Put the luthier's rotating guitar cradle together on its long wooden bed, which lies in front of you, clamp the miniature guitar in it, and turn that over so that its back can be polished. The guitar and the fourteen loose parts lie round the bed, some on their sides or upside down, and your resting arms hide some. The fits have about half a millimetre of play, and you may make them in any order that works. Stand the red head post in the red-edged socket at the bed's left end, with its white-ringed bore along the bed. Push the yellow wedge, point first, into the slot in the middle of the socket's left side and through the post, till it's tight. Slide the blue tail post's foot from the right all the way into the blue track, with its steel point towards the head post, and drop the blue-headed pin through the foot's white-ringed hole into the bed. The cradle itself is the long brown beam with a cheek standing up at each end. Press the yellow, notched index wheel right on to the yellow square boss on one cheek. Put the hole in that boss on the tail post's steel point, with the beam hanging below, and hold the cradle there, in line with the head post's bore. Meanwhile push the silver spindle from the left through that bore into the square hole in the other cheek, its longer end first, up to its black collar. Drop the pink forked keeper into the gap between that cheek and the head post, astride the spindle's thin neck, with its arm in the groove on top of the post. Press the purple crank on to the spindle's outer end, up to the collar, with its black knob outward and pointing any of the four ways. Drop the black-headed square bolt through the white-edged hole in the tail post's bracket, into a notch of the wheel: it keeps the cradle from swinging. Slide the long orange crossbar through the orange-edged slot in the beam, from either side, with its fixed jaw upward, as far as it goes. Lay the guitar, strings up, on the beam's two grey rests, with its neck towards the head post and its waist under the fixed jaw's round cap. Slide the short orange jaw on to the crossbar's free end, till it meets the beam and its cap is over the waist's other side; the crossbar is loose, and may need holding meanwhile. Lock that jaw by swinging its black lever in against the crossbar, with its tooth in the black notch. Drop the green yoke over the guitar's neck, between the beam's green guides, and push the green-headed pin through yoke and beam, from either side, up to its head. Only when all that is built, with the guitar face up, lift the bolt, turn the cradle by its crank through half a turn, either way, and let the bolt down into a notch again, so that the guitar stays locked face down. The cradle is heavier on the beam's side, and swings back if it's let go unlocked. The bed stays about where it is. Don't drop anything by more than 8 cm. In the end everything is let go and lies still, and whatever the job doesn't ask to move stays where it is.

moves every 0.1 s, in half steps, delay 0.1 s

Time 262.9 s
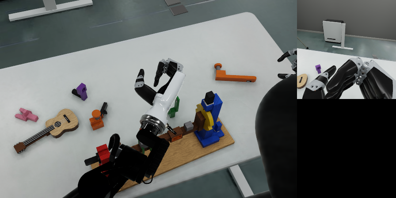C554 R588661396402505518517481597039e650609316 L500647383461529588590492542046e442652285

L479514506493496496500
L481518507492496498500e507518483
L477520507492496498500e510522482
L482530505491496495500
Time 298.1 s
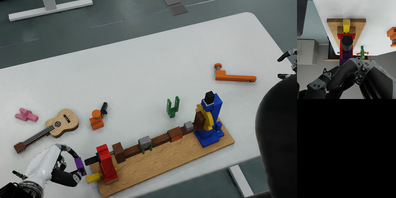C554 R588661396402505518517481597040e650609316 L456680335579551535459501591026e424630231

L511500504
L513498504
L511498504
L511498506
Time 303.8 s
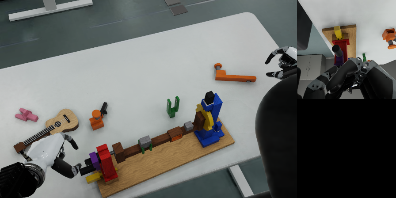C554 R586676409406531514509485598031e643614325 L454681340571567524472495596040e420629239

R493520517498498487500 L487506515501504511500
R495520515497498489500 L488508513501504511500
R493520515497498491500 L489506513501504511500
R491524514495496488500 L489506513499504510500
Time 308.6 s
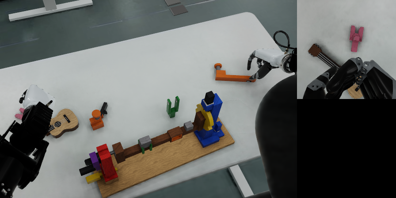C554 R583703426431572501499497600031e618625342 L416699380478597505523500597040e428630285

L489490522502502507500
L493498517501502504500
L492504512501502504500
L491506508501502504500
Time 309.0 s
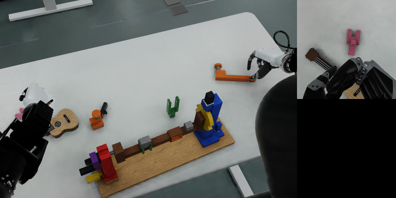C554 R583703426431572501499497600031e618625342 L414699383474596506525501597040e430628288

L493506508e510490516
L494506506499502504500e509488518
L493492517503502505500
L494496513503500505500
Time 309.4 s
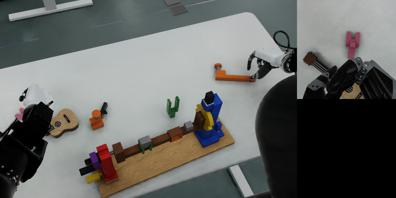C554 R583703426431572501499497600031e618625342 L413701384472596505527502596040e431627291

L496502507
L496504507499502504500
L492506506
L494504506501502504500
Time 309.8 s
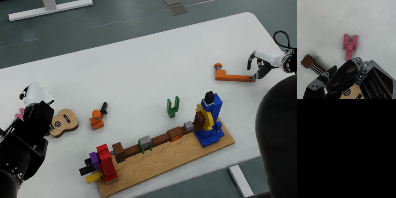C554 R583703426431572501499497600031e618625342 L412702386469595506527503596040e433628292

L494504506
L494506506499502502500e512494514
L494506506499502504500e512494514
L498490512
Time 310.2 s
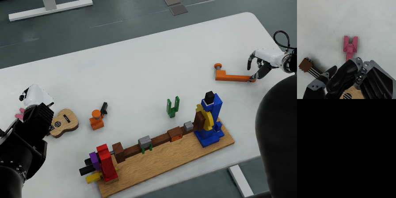C554 R583703426431572501499497600031e618625342 L411704386467594506529504596040e434628294

L501494504
L497496501
L496498501
L496498501
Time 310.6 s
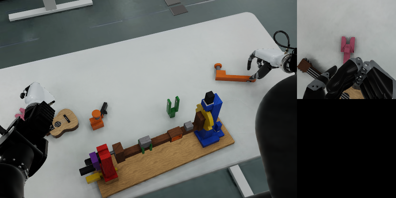C554 R583703426431572501499497600031e618625342 L411703387466594506529504596040e435628295

hold
hold
hold
L498502499500498500489
L497506501500498500489
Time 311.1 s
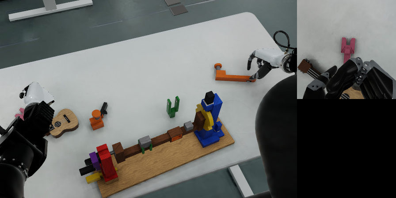C554 R583703426431573501499497600031e618625342 L410703387466594506529504596040e435628295

L497510501
L500514500
L501514498
L501512498
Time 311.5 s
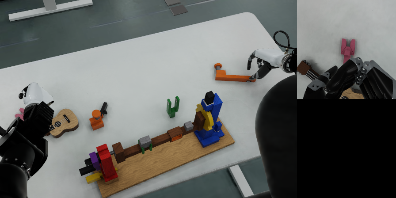C554 R583703426431573501499497600031e618625342 L410704388466594506528504596035e436629296

L498512499
L498512499
L501514498
L501514498
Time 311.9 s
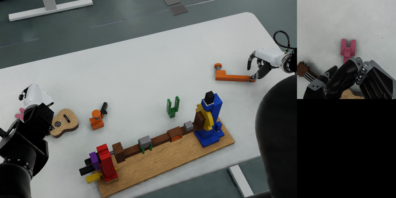C554 R583703426431573501499497600031e618625342 L409706388466594506528504596035e437631296

L500514500
L498512499
L501512498
L499514497
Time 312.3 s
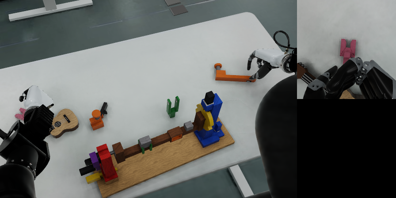C554 R583703426431573501499497600031e618625342 L409708388466594506528504596035e439633297

L498514499
L500514500
L501512498
L501512498
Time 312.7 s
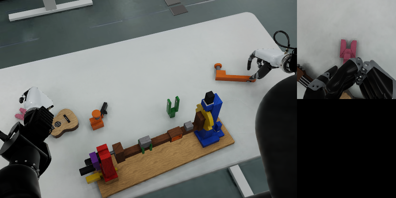C554 R583703426431573501499497600031e618625342 L408710388466594506528504596035e440635297

L501508498
L503506499
L503504499
hold
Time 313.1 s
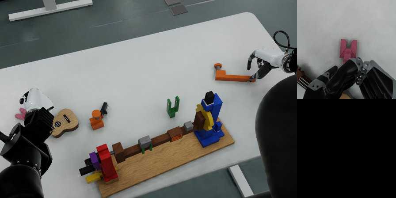C554 R583703426431573501499497600031e618625342 L408711388466594506528504596035e441635298

hold
L501502498500500500468
L500502500500500500468
L500502500500500500490
L500502500500500500489
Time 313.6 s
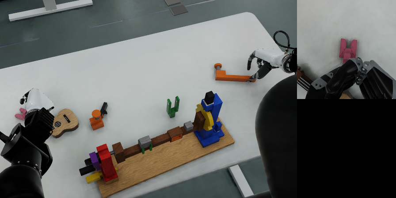C554 R583703426431573501499497600031e618625342 L408711388466594506528504596014e441635298

L500500500500500500489
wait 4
L502480492501498490490
L507458485502494482490
L506442481502488475490
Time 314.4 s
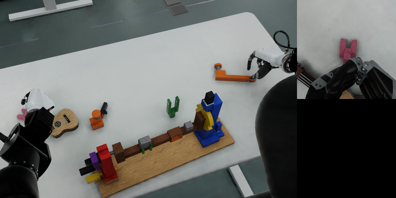C554 R583703426431573501499497600031e618625342 L411710387471596506528502596014e438633296

L509438480503486471490
L518442476501488469490
L522446476501486469490
L531444474501486469490
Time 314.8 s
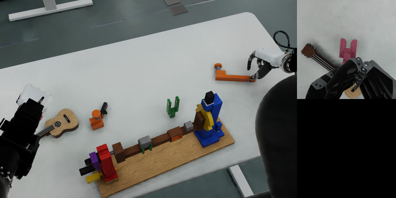C554 R583703426431573501499497600031e618625342 L416700382493600504519497598014e429624289

L536442472501488469490
L539438468501488469490
L542438467501486469490
L545436464501486469490
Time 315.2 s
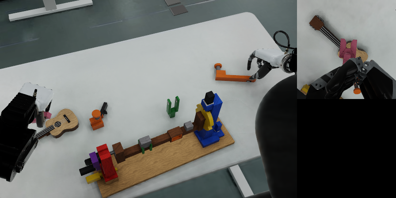C554 R583703426431573501499497600031e618625342 L428687375521598505507493600014e423618280

L547438458501488469490
L544442455501488469490
L542446455499486470490
L543450457501484471490
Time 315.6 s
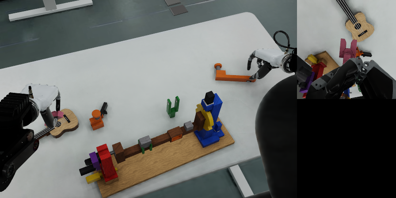C554 R583703426431573501499497600031e618625342 L440675367544589508496493600014e419613270

L544454461503484470490
L542460461501484469490
L541460463501484471490
L541460463498486472490
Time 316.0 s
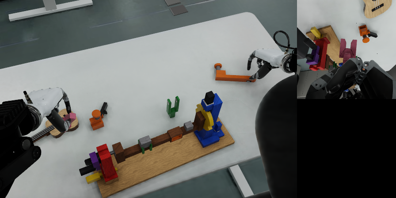C554 R583703426431573501499497600030e618625342 L450667360561578514485494599014e418610263

L540458460497486470490
L528470471497488478490
L515484480498492487490
L516486484499494489490
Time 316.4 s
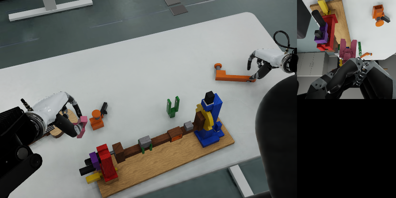C554 R583703426431573501499497600030e618625342 L459660353574565518475500597014e417607257

L516486484499492489490
L517486486500492487490
L507492492500496494490
L507496492500496494490
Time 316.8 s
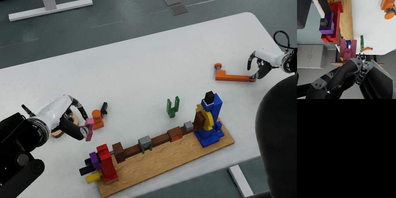C554 R583703426431573501499497600030e618625342 L463658350578559521472503596015e417606255

L514494488501494490490
L517494486501494490490
L514496488501494492490
L514496490501494492490
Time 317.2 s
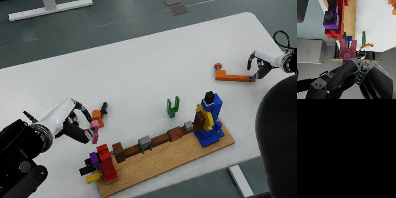C554 R583703426431573501499497600030e618625342 L466657348581554524469505595015e417606253

L512496489501494492490
L507496492500496494490
L506500494499498496490
L506502495501498496490
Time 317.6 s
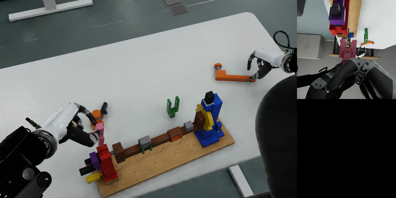C554 R583703426431573501499497600030e618625342 L469657346583549526467507594015e417605251

L508504496502498494490
L506504495502496494490e501490498
L506504495e502490501
L506490502505498497490
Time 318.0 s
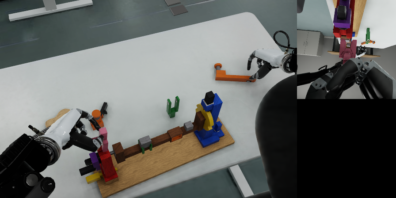C554 R583703426431573501499497600030e618625342 L471658345585546528465508593015e417605251

L507498498
L506504495499498496490
L506504495499498496490
L506502495501498496490
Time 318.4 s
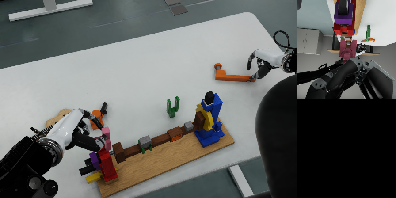C554 R583703426431573501499497600030e618625342 L473658344586543529464509593015e417605251

L508502496502498494490
L506504495
L506504495499498496490
L506504495
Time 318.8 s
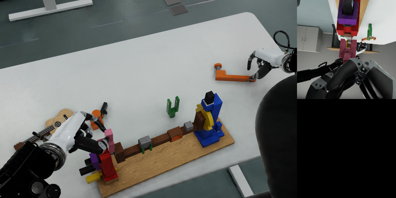C554 R583703426431573501499497600030e618625342 L474659343587540530464509593015e417605251

L503502497
hold
hold
hold
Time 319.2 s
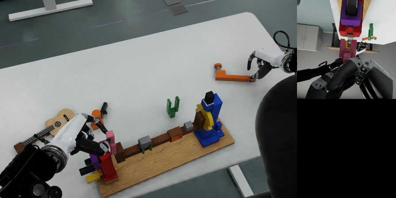C554 R583703426431573501499497600030e618625342 L475659343587539530464510593015e417605250

hold
L496500501503498497490
L492500499506496495490
L490504497
L495506496
L498508499
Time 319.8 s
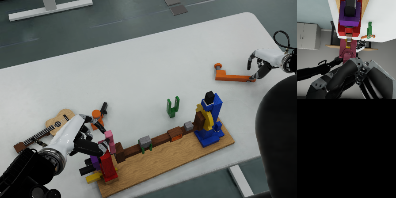C554 R583703426431573501499497600030e618625342 L474659343587537532462508592015e417605250

L498510499
L500510500
L499510502
L499510502
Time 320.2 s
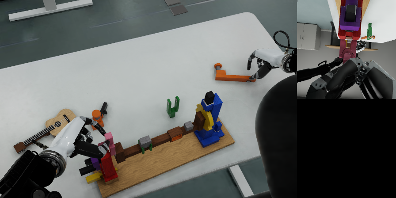C554 R583703426431573501499497600030e618625342 L474661342587537532462508592015e417606250

L499510502
L497510501
L497508501
L497508501
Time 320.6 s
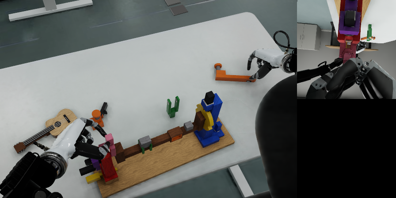C554 R583703426431573501499497600030e618625342 L474663342587537532462508592015e417606251

L500510500
L500508500
L499508502
L499510502
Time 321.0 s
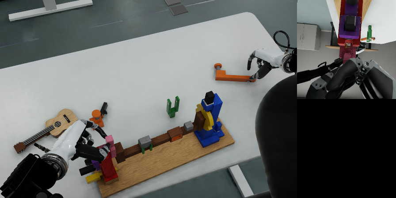C554 R583703426431573501499497600030e618625342 L474664342587537532462508592015e417607251

L499510502
L500510500
L500510500
L499510502
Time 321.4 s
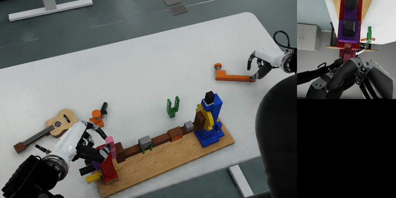C554 R583703426431573501499497600030e618625342 L474666342587537532462508592015e417608252

L499510502
L500510500
L500510500
L499512502
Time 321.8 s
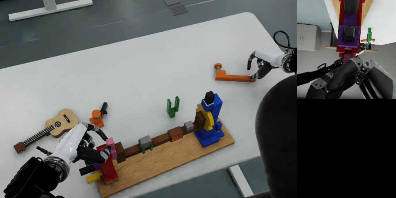C554 R583703426431573501499497600030e618625342 L474668342587537532462508592015e417609252

L499512502
L499508502
L500504500
hold
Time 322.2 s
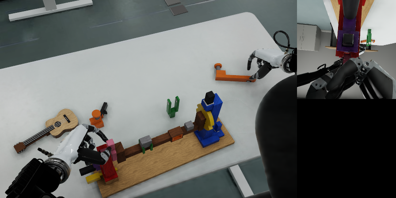C554 R583703426431573501499497600030e618625342 L474670343587537532462508592015e417610253

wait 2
R497504501 L500502500500500500523
R496506501 L500502500500500500523
R492508499 L500502500500500500514
R494508500 L497500501500500500505
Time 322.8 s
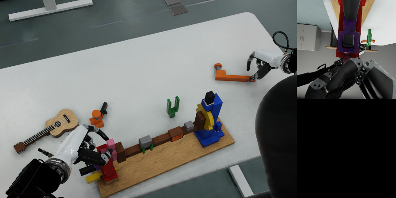C554 R582703426431573501498497600030e617626342 L474670343587537532462508592027e417610253

R494508500
R494506500
R494506500
R495508503
